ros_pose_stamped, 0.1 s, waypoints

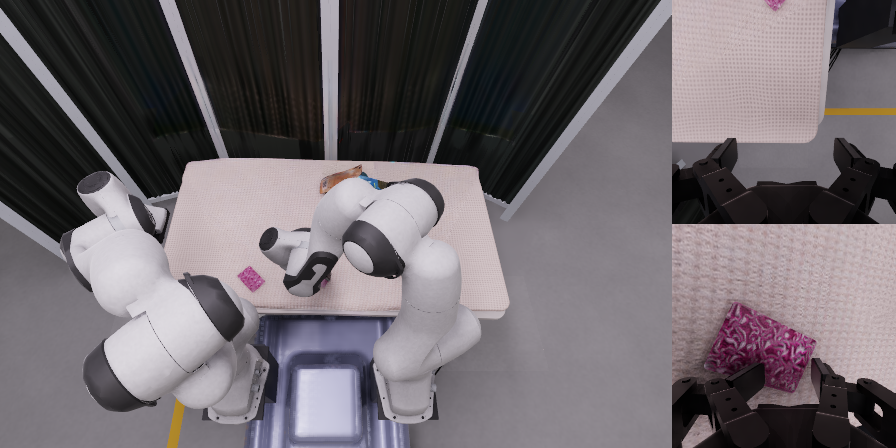R 282 8 18, 2 -40 -92, 2 -92 40, 44. L 280 471 237, 0 0 -100, -100 -1 0, 85. Camera -194 -38 1204, 50 -1 -86, 0 -100 1
right_pose: {position: {x: 0.2825, y: 0.0080, z: 0.0184}, orientation: {x: 0.979, y: 0.013, z: 0.009, w: 0.203}}
right_gripper: {position: 0.0441}
left_pose: {position: {x: 0.2799, y: 0.4706, z: 0.2365}, orientation: {x: 0.709, y: -0.705, z: -0.002, w: 0.001}}
left_gripper: {position: 0.0850}

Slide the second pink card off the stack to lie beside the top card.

right_pose: {position: {x: 0.2827, y: 0.0780, z: 0.0084}, orientation: {x: 0.977, y: -0.004, z: 0.002, w: 0.213}}
right_gripper: {position: 0.0442}
left_pose: {position: {x: 0.2795, y: 0.4711, z: 0.2371}, orientation: {x: 0.708, y: -0.706, z: -0.001, w: 0.000}}
